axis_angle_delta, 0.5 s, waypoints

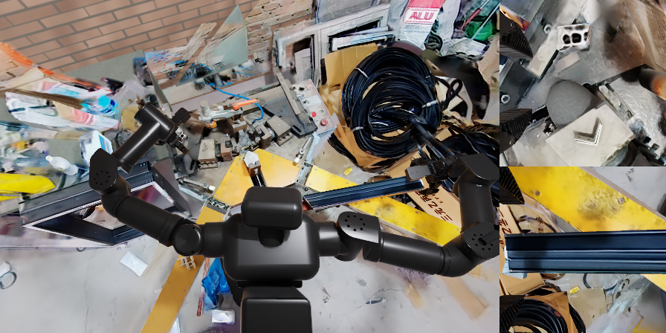R 255 -667 173, 2 -8 -100, 99 16 0, 101. L 434 392 131, 4 -5 -100, -64 -77 1, 61. Camera -26 49 1241, 31 1 -95, -1 -100 -1

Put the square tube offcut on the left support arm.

right rotation: 0.16 -0.98 -0.09 0.1; gripper: 10.0
left position: 9.1 2.1 0.9; rotation: 0.37 0.34 0.86 7.8; gripper: 5.9
